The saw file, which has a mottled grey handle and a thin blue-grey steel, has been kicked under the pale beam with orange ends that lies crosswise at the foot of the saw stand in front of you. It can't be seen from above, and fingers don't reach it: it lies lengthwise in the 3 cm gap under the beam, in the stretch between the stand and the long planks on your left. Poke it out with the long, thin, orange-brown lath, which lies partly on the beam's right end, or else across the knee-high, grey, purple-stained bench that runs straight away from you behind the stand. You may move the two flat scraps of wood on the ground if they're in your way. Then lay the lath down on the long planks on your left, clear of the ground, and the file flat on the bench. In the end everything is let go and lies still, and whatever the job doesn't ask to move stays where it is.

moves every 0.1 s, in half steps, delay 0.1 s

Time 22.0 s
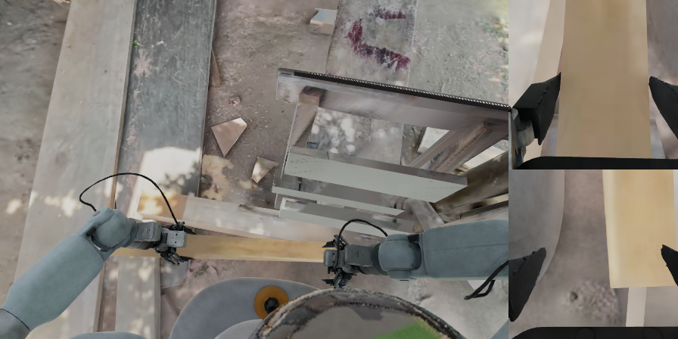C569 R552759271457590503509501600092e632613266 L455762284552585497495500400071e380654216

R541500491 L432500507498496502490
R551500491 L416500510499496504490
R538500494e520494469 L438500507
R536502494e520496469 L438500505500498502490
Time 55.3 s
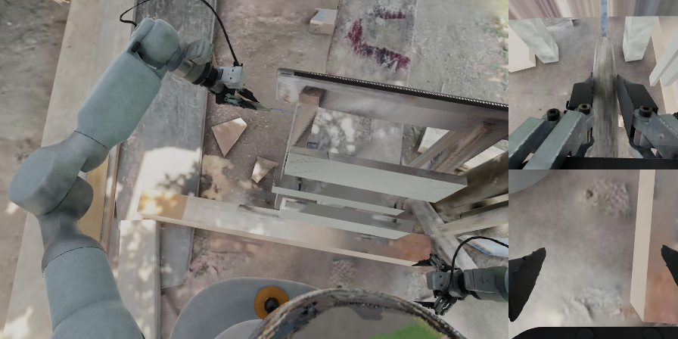C569 R611747256458590503510501600092e645590230 L506694368569572494478513403019e414643291

L576502492
L576502492
L574502492
L572502493
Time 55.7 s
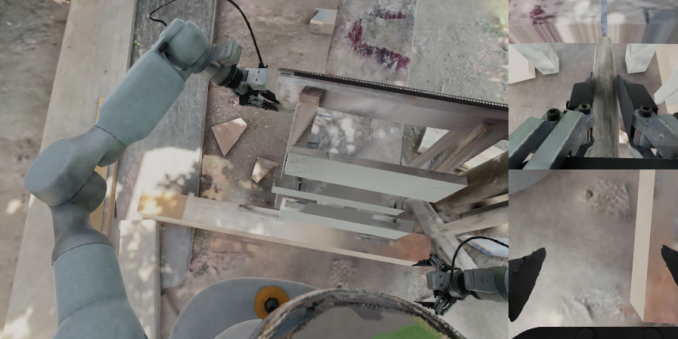C569 R611747256458590503510501600092e645590230 L520694366568573494477513403019e420643295

L574502492
L574502492e537492519
L574502492e539492518
L570502493
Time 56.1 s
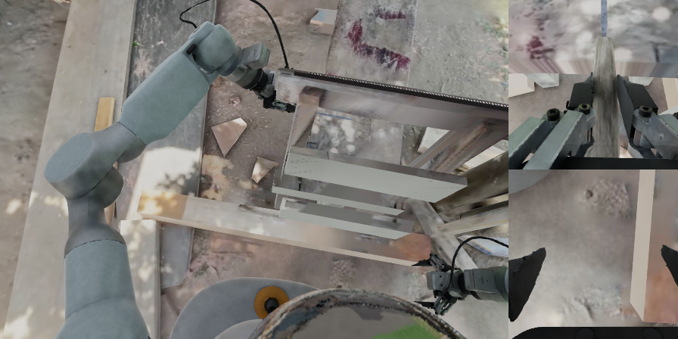C569 R611747256458590503510501600092e645590230 L535694365569573494477513404019e428644298

L570504493
L571506495
L568514493
L564522492
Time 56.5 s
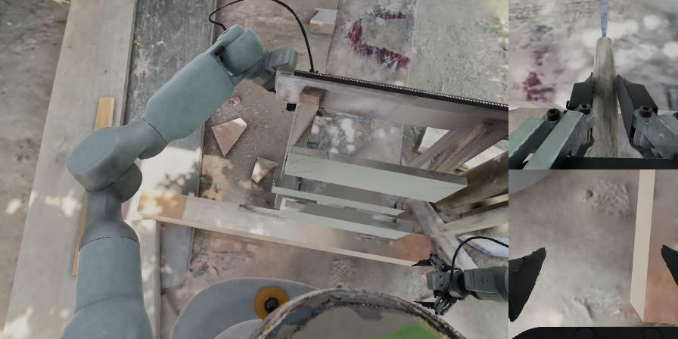C569 R611747256458590503510501600092e645590230 L550695363569573493477513404019e436644301

L538520496
L528522496
L527524500
L532526495
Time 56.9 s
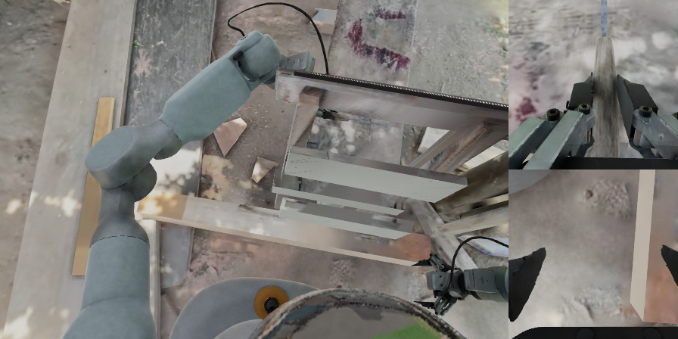C569 R611747256458590503510501600092e645590230 L558698362569573494477513404019e442645302

L525524494
L510514500
L510512500
L512512499
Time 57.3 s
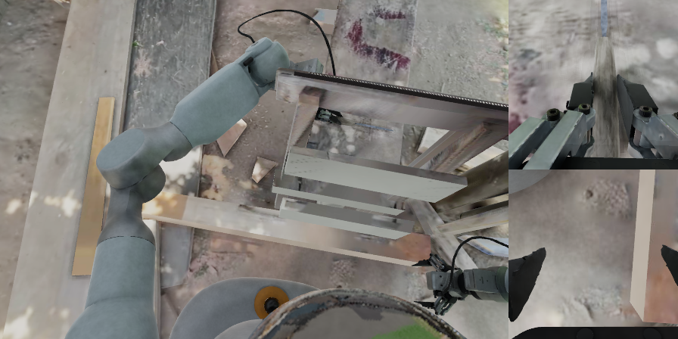C569 R611747256458590503510501600092e645590230 L562702361568573493477513404019e446647302

L514514497
L512514497
L510512500
L512512499
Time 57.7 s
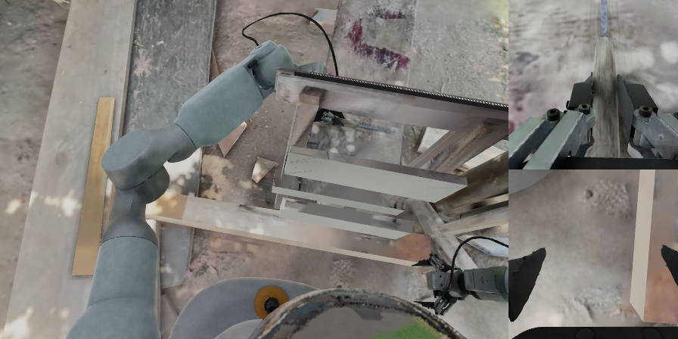C569 R611747256458590503510501600092e645590230 L565704361568573493477513404019e448648302

L508510500
L504506501
hold
hold
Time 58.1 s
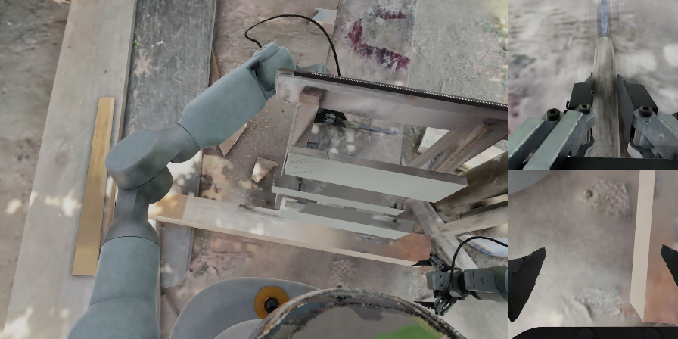C569 R611747256458590503510501600092e645590230 L566705360568573493477513404019e449648302

hold
L500502500500500500527
L500502500500500500527
L500502500500500500523
L500502500500500500509
hold
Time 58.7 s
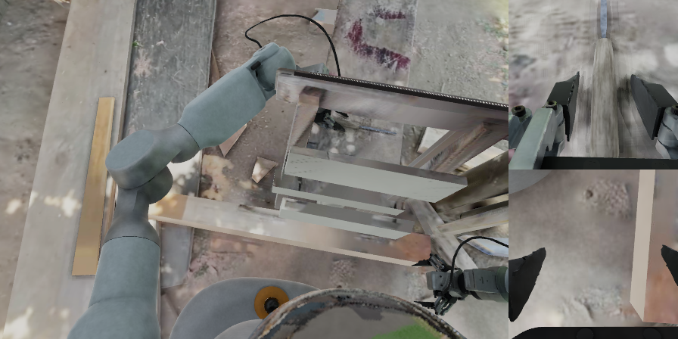C569 R611747256458590503510501600092e645590230 L566705361568573494477513404043e449648302

hold
hold
hold
L481456506500500500540
L460410513500500500540
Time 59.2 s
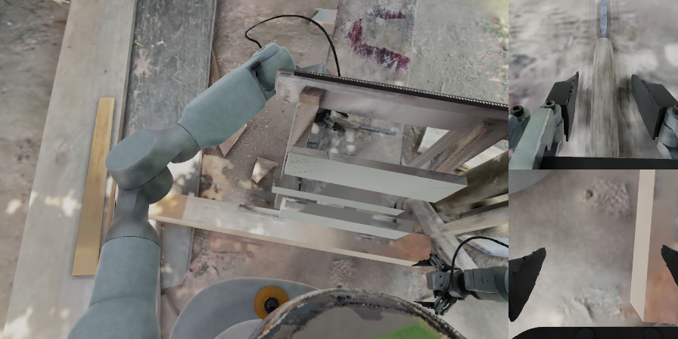C569 R611747256458590503510501600092e645590230 L565704360568573493477513404048e448647302

L449378521502500500539
L451378519502500500521
L467414509500500500510
L477442509
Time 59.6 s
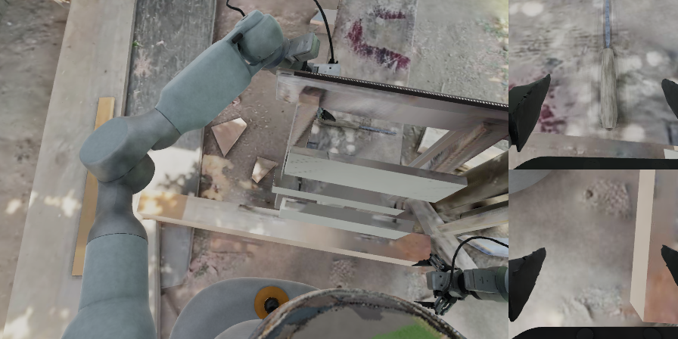C569 R611747256458590503510501600092e645590230 L556684364568573494477513403090e442639304

L490476500
L494488501
L498496498
hold
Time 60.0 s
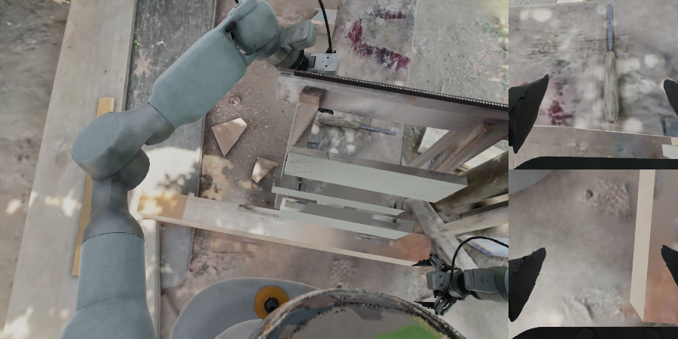C569 R611747256458590503510501600092e645590230 L555679364568573494477513403091e440636304

hold
hold
hold
hold
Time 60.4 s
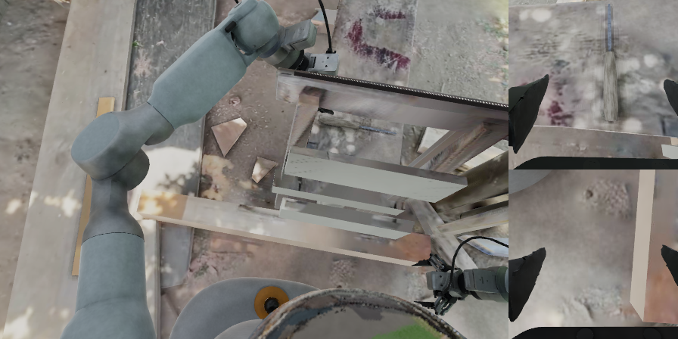C569 R611747256458590503510501600092e645590230 L555679364568573494477513403091e440636304

hold
hold
hold
hold
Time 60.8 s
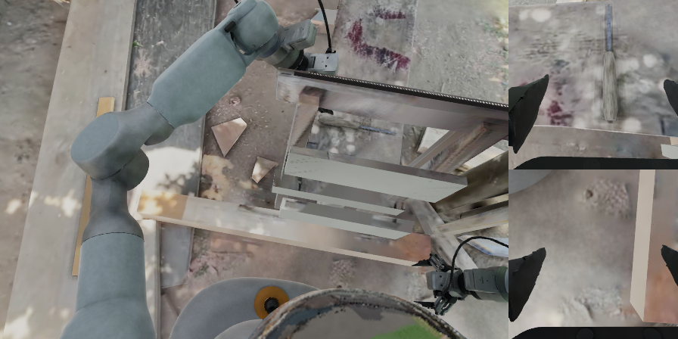C569 R611747256458590503510501600092e645590230 L554679364568573493477513403091e440636304

hold
hold
hold
hold
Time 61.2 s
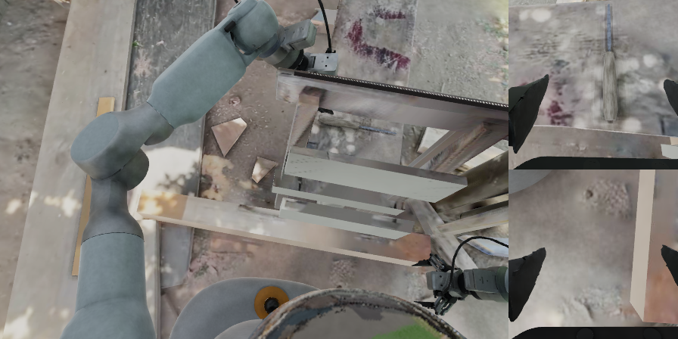C569 R611747256458590503510501600092e645590230 L554679364568573493477513403091e440636304

done
